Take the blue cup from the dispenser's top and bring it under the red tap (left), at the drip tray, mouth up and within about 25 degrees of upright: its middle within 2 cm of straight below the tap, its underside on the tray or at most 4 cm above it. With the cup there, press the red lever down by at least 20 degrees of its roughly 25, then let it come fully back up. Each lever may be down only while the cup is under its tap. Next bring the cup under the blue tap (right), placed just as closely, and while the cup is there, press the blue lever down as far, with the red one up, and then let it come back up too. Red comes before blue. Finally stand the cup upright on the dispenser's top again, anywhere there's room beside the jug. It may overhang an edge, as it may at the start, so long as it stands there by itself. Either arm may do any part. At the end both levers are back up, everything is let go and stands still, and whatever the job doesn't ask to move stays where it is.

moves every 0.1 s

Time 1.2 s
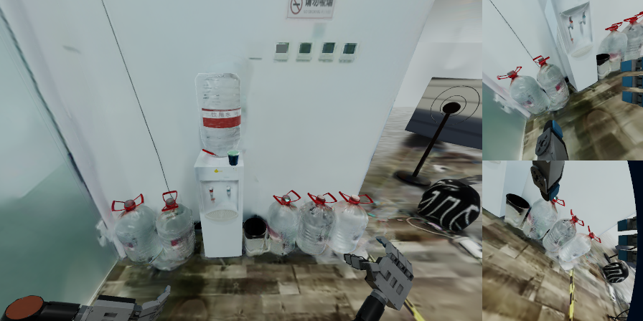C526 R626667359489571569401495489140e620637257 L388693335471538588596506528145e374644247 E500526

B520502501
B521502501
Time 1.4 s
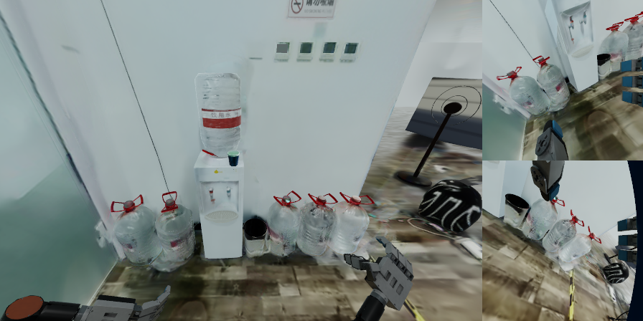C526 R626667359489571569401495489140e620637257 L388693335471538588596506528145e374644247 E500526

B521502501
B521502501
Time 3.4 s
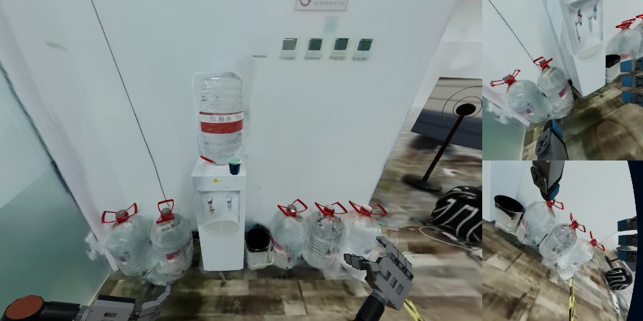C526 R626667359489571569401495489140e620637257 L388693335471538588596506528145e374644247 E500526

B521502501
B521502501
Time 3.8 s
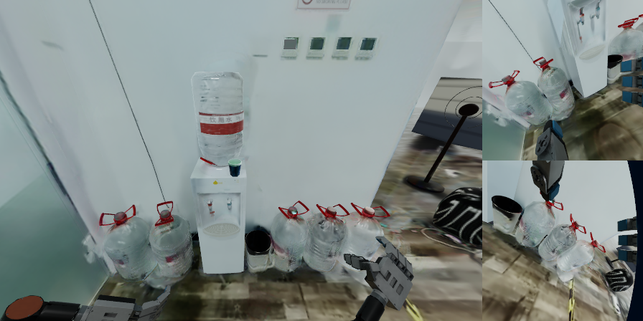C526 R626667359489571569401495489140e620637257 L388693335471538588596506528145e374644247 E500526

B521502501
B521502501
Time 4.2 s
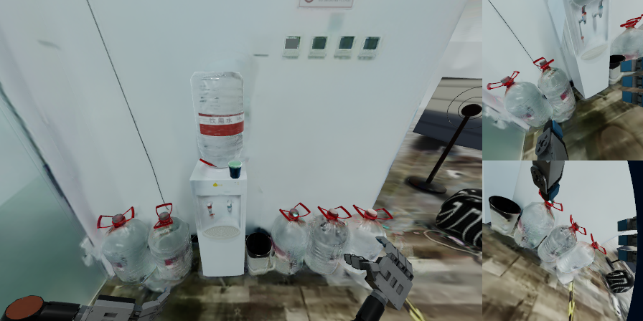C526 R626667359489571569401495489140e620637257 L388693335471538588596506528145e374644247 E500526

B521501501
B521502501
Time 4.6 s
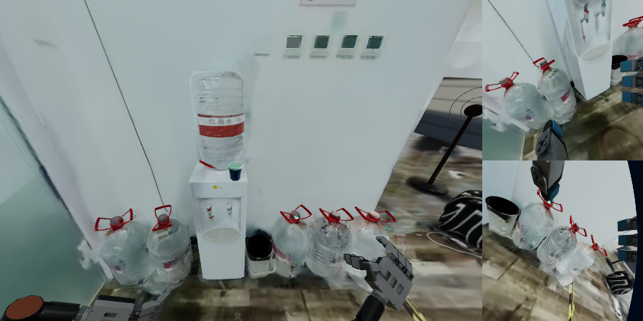C526 R626667359489571569401495489140e620637257 L388693335471538588596506528145e374644247 E500526

B521502501
B520502501
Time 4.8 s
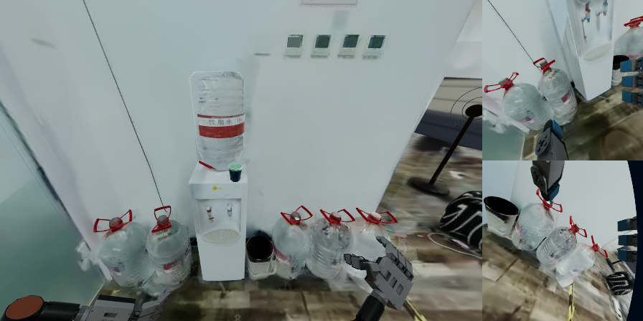C526 R626667359489571569401495489140e620637257 L388693335471538588596506528145e374644247 E500526

B520502501
B520502501
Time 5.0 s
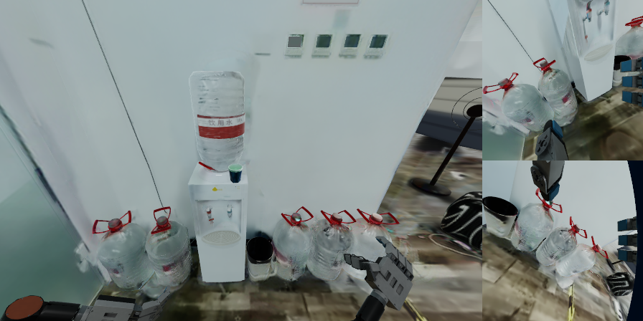C526 R626667359489571569401495489140e620637257 L388693335471538588596506528145e374644247 E500526

B521502501
B521502501
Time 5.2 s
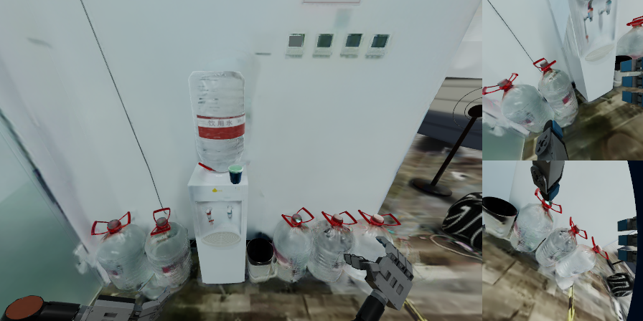C526 R626667359489571569401495489140e620637257 L388693335471538588596506528145e374644247 E500526

B521502501
B521502501
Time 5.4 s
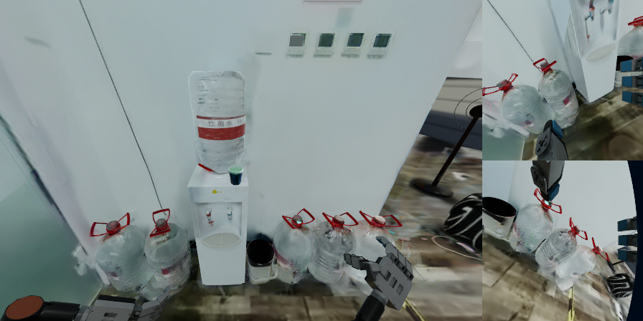C526 R626667359489571569401495489140e620637257 L388693335471538588596506528145e374644247 E500526

B521502501
B521502501
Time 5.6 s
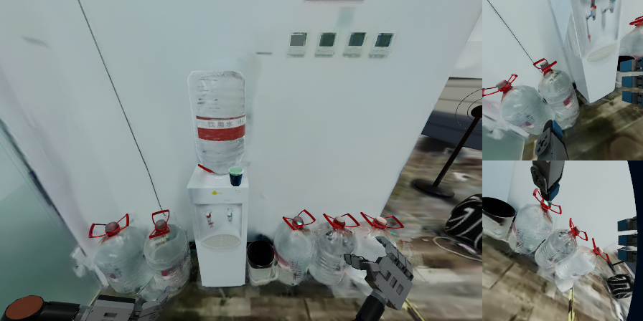C526 R626667359489571569401495489140e620637257 L388693335471538588596506528145e374644247 E500526

B521502501
B521502501
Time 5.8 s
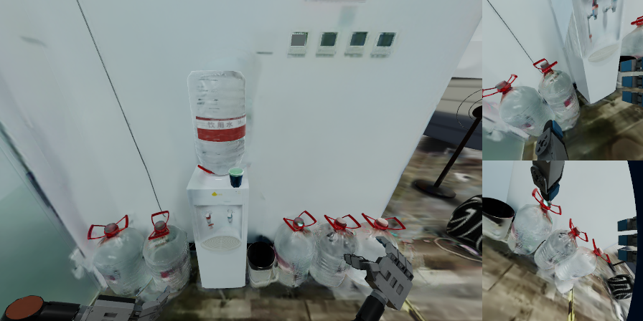C526 R626667359489571569401495489140e620637257 L388693335471538588596506528145e374644247 E500526

B521502501
B521502501
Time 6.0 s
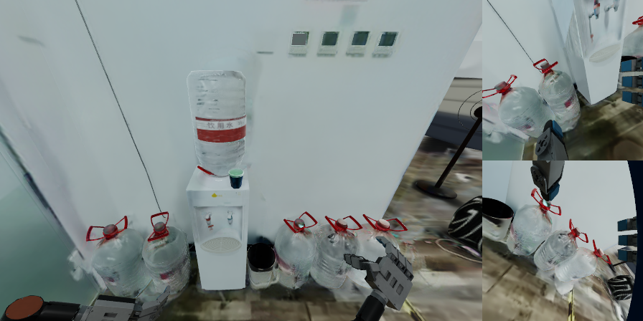C526 R626667359489571569401495489140e620637257 L388693335471538588596506528145e374644247 E500526

B521502501
B521502501
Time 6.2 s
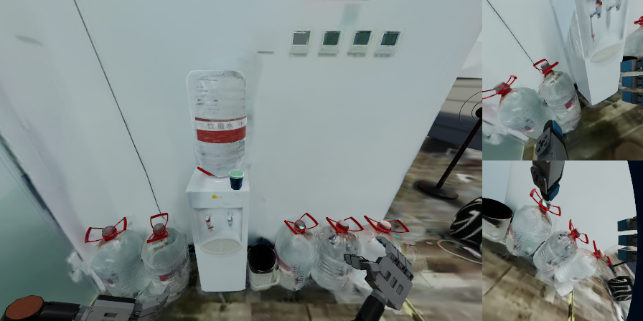C526 R626667359489571569401495489140e620637257 L388693335471538588596506528145e374644247 E500526

B521502501
B521502501
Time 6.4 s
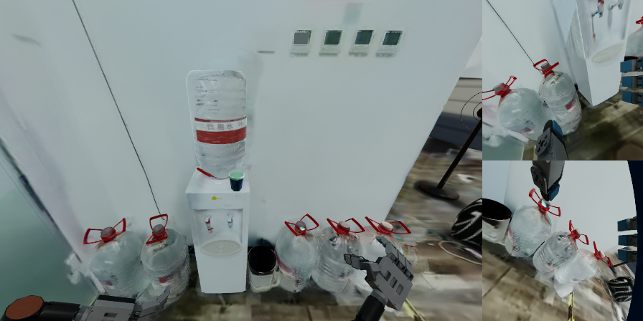C526 R626667359489571569401495489140e620637257 L388693335471538588596506528145e374644247 E500526

B520502501
B520502501
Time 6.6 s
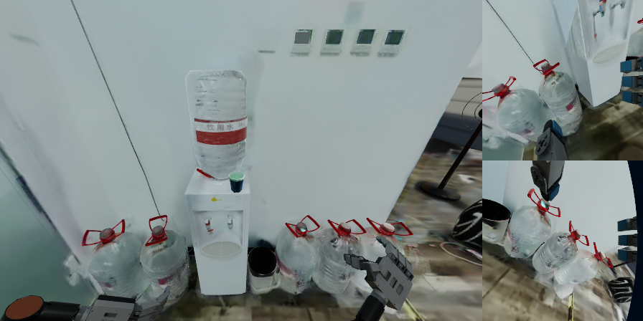C526 R626667359489571569401495489140e620637257 L388693335471538588596506528145e374644247 E500526

B520501501
B521501501
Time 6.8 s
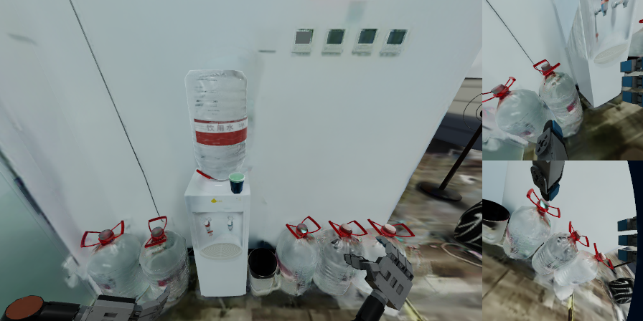C526 R626667359489571569401495489140e620637257 L388693335471538588596506528145e374644247 E500526

B521502501
B521502501
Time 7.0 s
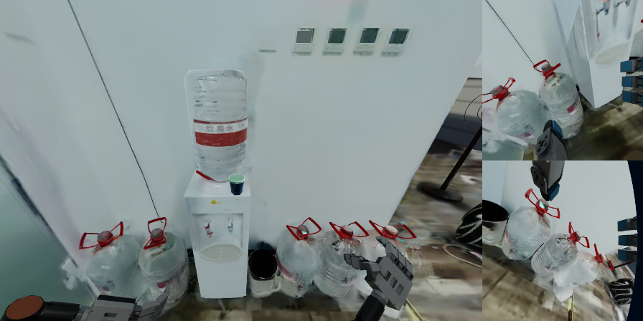C526 R626667359489571569401495489140e620637257 L388693335471538588596506528145e374644247 E500526

B521502501
B521502501
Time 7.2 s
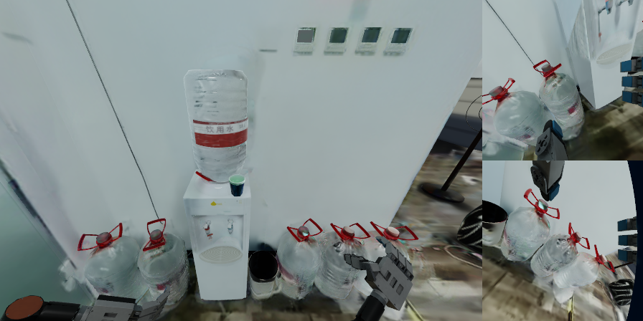C526 R626667359489571569401495489140e620637257 L388693335471538588596506528145e374644247 E500526

B521502501
B521502501
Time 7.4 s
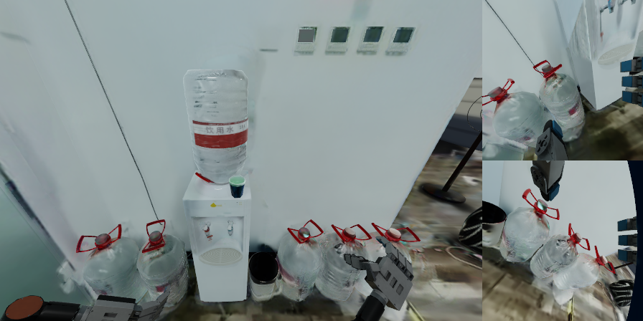C526 R626667359489571569401495489140e620637257 L388693335471538588596506528145e374644247 E500526

B521502501
B521502501
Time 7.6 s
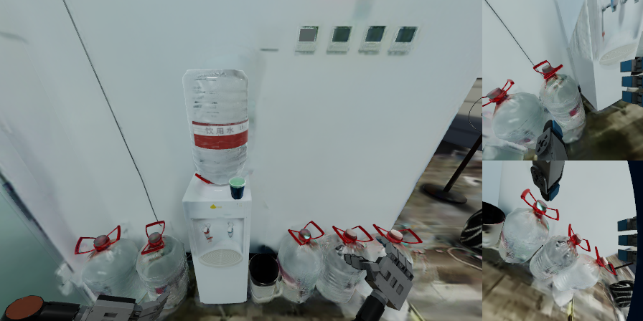C526 R626667359489571569401495489140e620637257 L388693335471538588596506528145e374644247 E500526

B521502501
B521502501
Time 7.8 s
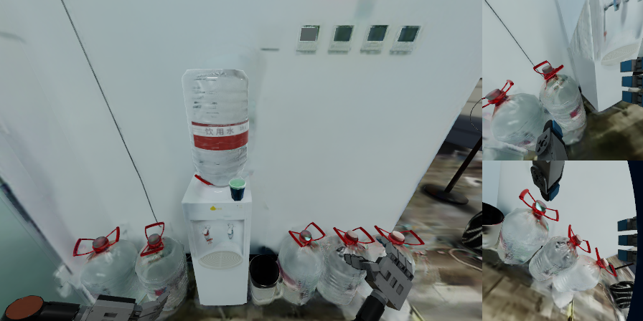C526 R626667359489571569401495489140e620637257 L388693335471538588596506528145e374644247 E500526

B521502501
B521502501
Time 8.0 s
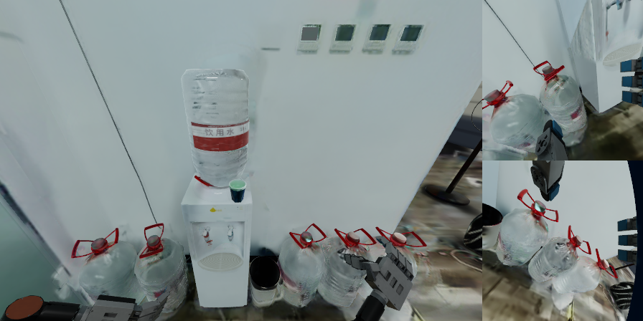C526 R626667359489571569401495489140e620637257 L388693335471538588596506528145e374644247 E500526

B521502501
B521502501
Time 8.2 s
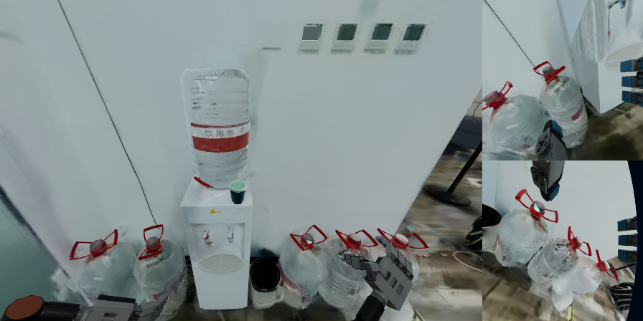C526 R626667359489571569401495489140e620637257 L388693335471538588596506528145e374644247 E500526

B521502501
B521501501
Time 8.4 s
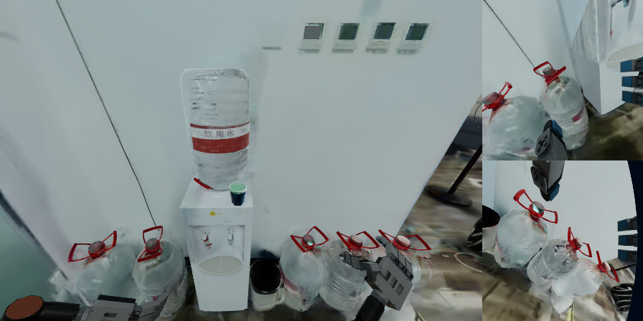C526 R626667359489571569401495489140e620637257 L388693335471538588596506528145e374644247 E500526

B520501501
B520501501
